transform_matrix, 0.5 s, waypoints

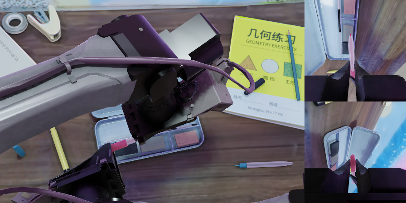R 175 47 94, 77 16 -62, 56 31 77, 11. L 203 -19 109, -1 -21 -98, -96 -28 7, 8. Camera 1 11 699, 41 -7 -91, -4 -100 6
right matrix: -0.317 0.557 0.768 0.175 0.936 0.312 0.160 0.047 -0.150 0.770 -0.620 0.094; gripper: 0.011
left matrix: 0.285 -0.958 -0.010 0.203 -0.937 -0.277 -0.211 -0.019 0.200 0.070 -0.977 0.109; gripper: 0.008

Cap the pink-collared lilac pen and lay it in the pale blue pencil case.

right matrix: -0.308 0.549 0.777 0.175 0.934 0.329 0.137 0.053 -0.180 0.768 -0.614 0.085; gripper: 0.000
left matrix: 0.298 -0.955 -0.003 0.207 -0.940 -0.292 -0.178 -0.025 0.169 0.056 -0.984 0.101; gripper: 0.000
